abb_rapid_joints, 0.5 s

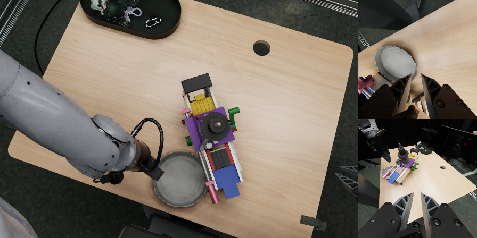R joints -16 1 -29 -104 48 -13 34, 302 -250 202, 31 70 -64, 92 -40 1, 14. L joints 10 -43 58 -116 69 4 -26, 227 134 61, 17 -30 -94, 37 90 -22, 21. Camera 93 23 937, 27 9 -96, 33 -95 0
T_ROB_R: MoveAbsJ [-15.6,0.8,-29.5,-103.6,47.9,-12.6,33.6], vmax, fine, tool0;
T_ROB_R: g_MoveTo 14.2;
T_ROB_L: MoveAbsJ [9.6,-43.0,58.0,-116.3,68.7,3.9,-26.2], vmax, fine, tool0;
T_ROB_L: g_MoveTo 20.6;

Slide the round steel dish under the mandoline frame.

T_ROB_L: MoveAbsJ [11.9,-44.2,57.4,-113.9,68.3,4.9,-24.9], vmax, fine, tool0;
T_ROB_L: g_MoveTo 22.0;
